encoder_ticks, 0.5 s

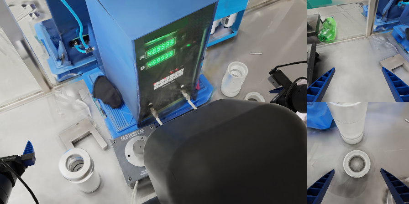R joints 22 -40 -36 -106 109 -71 50, 278 -487 58, 55 14 -82, 26 -97 1, 101. L joints -8 14 32 -126 -138 -82 -63, 444 321 171, 80 -21 -57, -25 -97 0, 102. Camera 15 81 955, 43 -22 -88, -45 -89 0
2295,1597,1633,842,3291,1239,2614,101,1962,2210,2414,617,477,1111,1329,102

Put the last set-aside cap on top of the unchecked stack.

2267,1589,1694,888,3306,1290,2609,102,1962,2210,2414,617,477,1111,1329,102
